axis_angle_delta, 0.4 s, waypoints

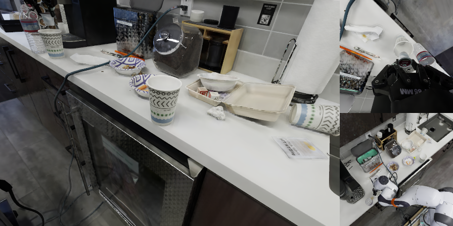R 524 243 184, 27 22 -94, -63 78 0, 50. Camera 200 -692 299, 67 49 -56, 64 -77 9

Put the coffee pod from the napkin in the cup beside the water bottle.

position: -1.0 -0.6 0.0; rotation: -0.43 0.25 -0.87 0.8; gripper: 1.0
